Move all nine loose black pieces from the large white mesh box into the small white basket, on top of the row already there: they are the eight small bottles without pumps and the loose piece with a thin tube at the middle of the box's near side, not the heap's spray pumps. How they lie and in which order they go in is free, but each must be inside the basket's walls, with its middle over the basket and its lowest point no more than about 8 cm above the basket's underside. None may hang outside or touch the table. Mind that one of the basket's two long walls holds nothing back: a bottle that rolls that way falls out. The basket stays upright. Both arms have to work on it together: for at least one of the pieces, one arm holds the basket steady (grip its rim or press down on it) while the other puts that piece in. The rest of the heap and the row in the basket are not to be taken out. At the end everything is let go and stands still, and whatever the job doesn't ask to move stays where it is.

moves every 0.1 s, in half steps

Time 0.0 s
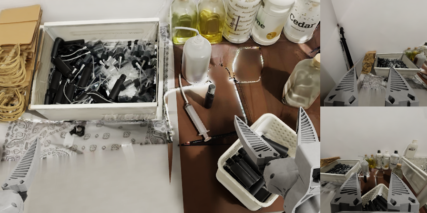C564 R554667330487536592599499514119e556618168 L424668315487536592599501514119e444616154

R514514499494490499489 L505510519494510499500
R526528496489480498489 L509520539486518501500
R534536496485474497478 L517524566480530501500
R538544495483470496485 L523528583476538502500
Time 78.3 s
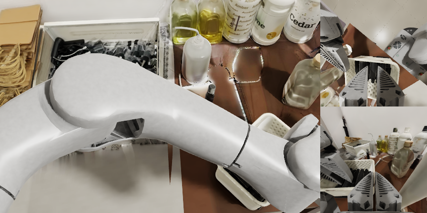C564 R581698329440552560573506568005e600638200 L564702309512598519432522430032e482584300

R499504496
R499504496
R500504498
R501504498
R499504496
R499504496
R500504498 L497480495
R500504498 L494458491
R499504496 L463438507500498500500
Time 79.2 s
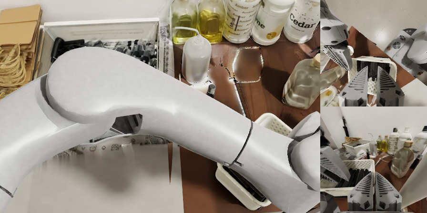C564 R581698329440552560573506568005e600638200 L563695307512597519432522430032e479581301

R499504496 L432428526500496500500
R500504498 L396454555498488499500
R501504498 L373480571496482499500
R499504496 L359496576494478499500
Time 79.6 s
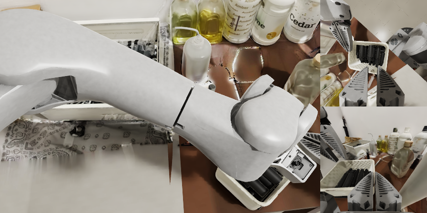C564 R581698329440552560573506568005e600638200 L544688317512598517438521425032e460575308

R499504496 L361498575495480497500
R500504498 L363500573495480497540
R500504498 L362502571494480499540
R499504496 L362502571494480499540
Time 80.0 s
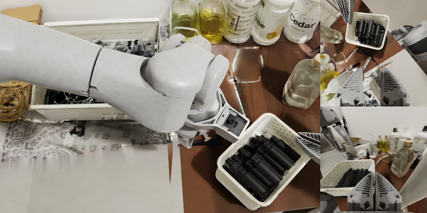C564 R581698329440552560573506568005e600638200 L517687331511598515448519416074e434573309

R499504496 L362502569493480497530
R500504498 L362500569493480497519
R501504498 L362500571493480497506
R499504496 L363498575495480497500
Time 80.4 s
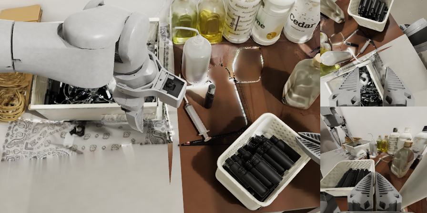C564 R581698329440552560573506568005e600638200 L491688344511599511460515410096e414570303

R499504496 L363498573495480497500
R500504498 L364498570496480499500
R500504498 L365498572496480499500
R499504496 L365500572495480497500
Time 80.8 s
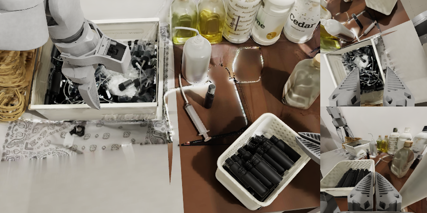C564 R581698329440552560573506568005e600638200 L465687358511599509472512405096e401569296

R499504496 L362500571495480497500
R500504498 L364502568496480499500
R501504498 L365504566496480499500
R499504496 L382526558493482497500
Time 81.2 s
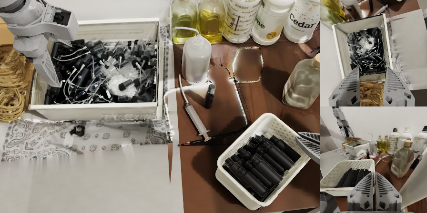C564 R581698329440552560573506568005e600638200 L439687372511599508486509401096e398571293

R499504496 L399546550493484497500
R500504498 L442566532496492499500
R500504498 L475578516
R499504496 L497568505e528526522
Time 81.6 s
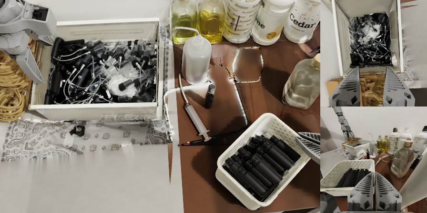C564 R581698329440552560573506568005e600638200 L427699379511599506492507401096e402577297

R499504496 L504554499e523518517
R500504498 L507522503
R501504498 L506508499
R499504496 L503504497
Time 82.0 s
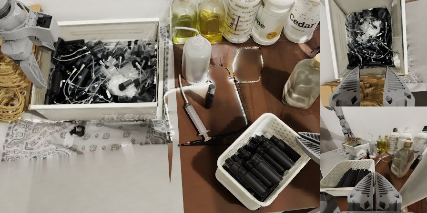C564 R581698329440552560573506568005e600638200 L428703379511599506491507401096e404579299

R499504496 L503504497
R500504498 L501504498
R500504498 L501504498
R499504496 L501504498
R499504496
R500504498
R501504498
R499504496
R499504496 L500520502500494500500
R500504498 L501540506500488500500
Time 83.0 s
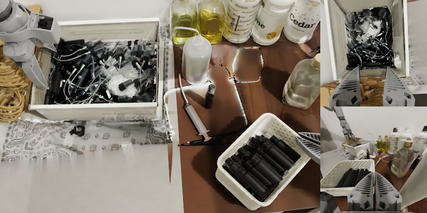C564 R581698329440552560573506568005e600638200 L428706380512599506493507400096e405581300

R500504498 L501560504498488500500
R499504496 L505570505498492500500
R499504496 L507562503
R500504498 L508550500
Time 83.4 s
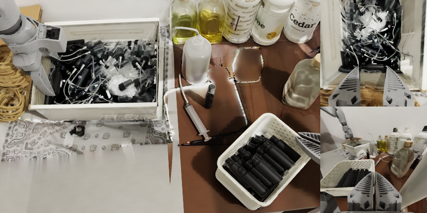C564 R581698329440552560573506568005e600638200 L428718381511599506498506400096e410588302

R501504498 L506536501
R499504496 L506528501
R499504496 L504516501500500500476
R500504498 L502506500500500500476
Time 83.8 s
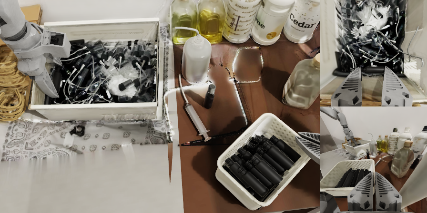C564 R581698329440552560573506568005e600638200 L429723381511599506498506400083e413591303

R500504498 L500500500502500500490
R499504496 L500498502502500500491
R499504496 L498498500500500502492
R500504498 L498498500500500502492
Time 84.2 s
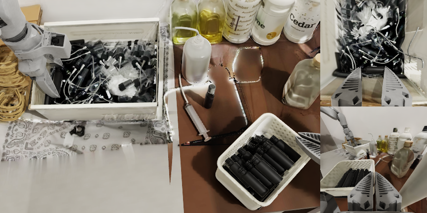C564 R581698329440552560573506568005e600638200 L430723381511599507498507400082e412591303

R501504498
R499504496
R499504496 L497500503
R500504498
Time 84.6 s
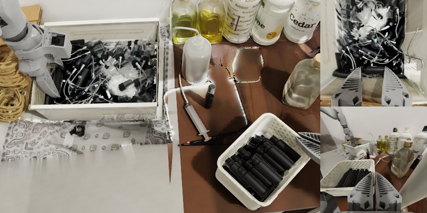C564 R581698329440552560573506568005e600638200 L430723381511599507498507400082e412590303

R500504498
R499504496
R499504496
R500504498
R501504498 L498478499
R499504496 L495456497
R499504496 L506424488500496498490
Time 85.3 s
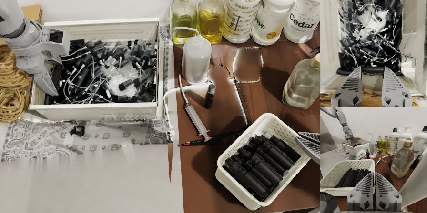C564 R581698329440552560573506568005e600638200 L430717380511599507498507400082e409587302

R500504498 L516404480500492498490
R500504498 L553406463501486498490
R499504496 L584418448501480496490
R499504496 L599426438501478496490
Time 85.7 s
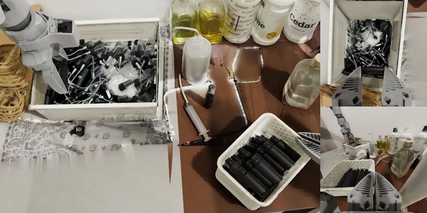C564 R581698329440552560573506568005e600638200 L442701372512599508509507401082e401576297

R500504498 L599430438503478495490
R501504498 L600438436501480496490e487492489
R499504496 L602446433501480496490
R499504496 L610468423499478496490
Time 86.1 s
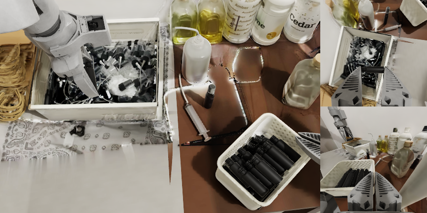C564 R581698329440552560573506568005e600638200 L463686362514598514525510404081e400574295

R500504498 L616482416497480497490
R500504498 L623502412495482497490
R499504496 L633498420500482498490e576476544
R499504496 L652490420501478498490e593470548
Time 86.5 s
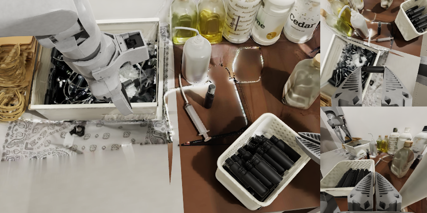C564 R581698329440552560573506568005e600638200 L481687349515598514535508407081e407574300

R500504498 L669490407501474498490e612460550
R501504498 L688488399501470496490e635448549
R499504496 L693486394503464497490e652440543
R499504496 L689486395504462499490e666442535
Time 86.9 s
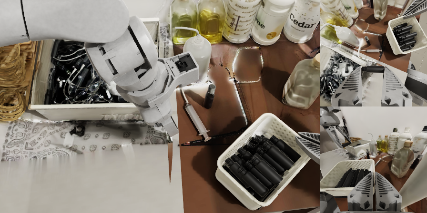C564 R581698329440552560573506568005e600638200 L508686336518597516546506411081e423569306

R500504498 L678490399502462501490e672452524
R500504498 L663494407502468501490e669466510
R499504496 L649494424503478497490
R499504496 L634502432503480495490
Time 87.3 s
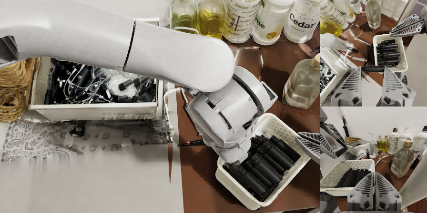C564 R581698329440552560573506568005e600638200 L537686319514597521564507423081e452564307

R500504498 L627508429501480496490
R501504498 L592540444501488498490e613494466
R499504496 L561564463501494498490e586514472
R499504496 L530566479
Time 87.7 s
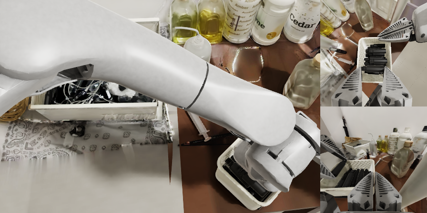C564 R581698329440552560573506568005e600638200 L553694311514596523570507429081e471565303

R500504498 L516558488
R500504498 L509546494
R499504496 L510534498e524506490
R499504496 L510518498500500498514e520492489
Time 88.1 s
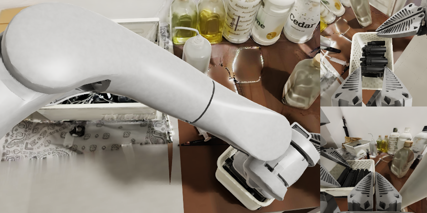C564 R581698329440552560573506568005e600638200 L554703310514596522570506429082e475569302

R500504498 L506502501502500500509
R501504498 L506498499500498500506
R499504496
R499504496
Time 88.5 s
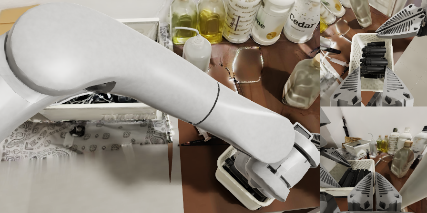C564 R581698329440552560573506568005e600638200 L554703310514596523570507429089e477568301

R500504498
R500504498
R499504496
R499504496
R500504498
R501504498498500500520 L497478495
R499504496498500500520 L493456489
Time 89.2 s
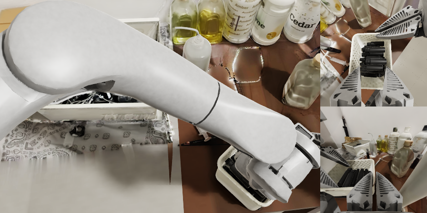C564 R581699329440553560573507568016e600638200 L554701309514596522570506429089e476566301

R500480498498500500513 L486426483
R500456498 L476406477
R495434495 L470412476
R485430489 L466428477e473418480
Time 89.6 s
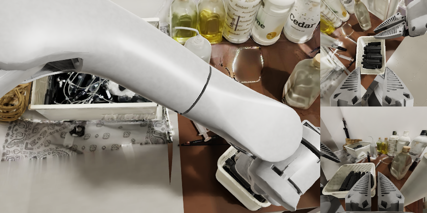C564 R580690328440553560573507568023e601635198 L550685302514597522570506429089e470555300

R484442485 L473448482e485424473
R487458487 L482456492
R494478493 L489476498
R500490498 L494492501e496484493
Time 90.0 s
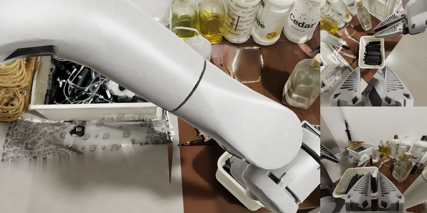C564 R578684326439553559573508568023e601633196 L547678300514596522570506429089e468546297

R502494501 Le501490494
R503494503
R503494503
R505494503
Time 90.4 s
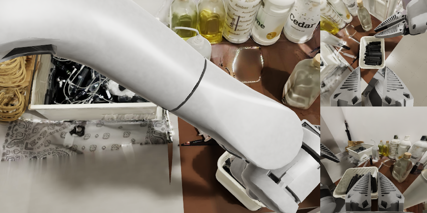C564 R578683326439553559573508568023e601633195 L547678300514596523570507429089e468545297

R502496501
hold
hold
hold
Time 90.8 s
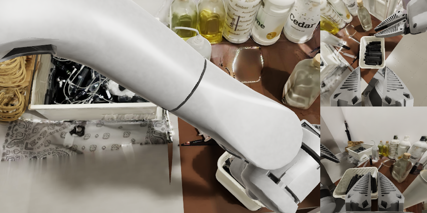C564 R578683326439553559573507568023e601633195 L547678300514596523570507429089e468545297

hold
hold
hold
hold
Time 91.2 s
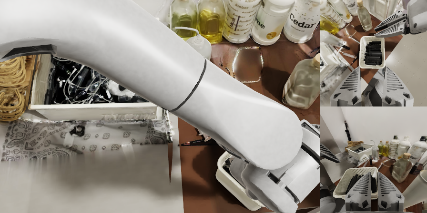C564 R578683326439553559573507568023e601633195 L547678300514596523570507429089e468545297

hold
hold
hold
hold
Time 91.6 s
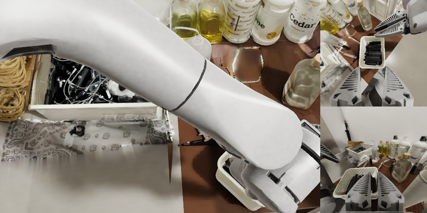C564 R578683326439553559573507568023e601633195 L547678300514596523570507429089e468545297

done
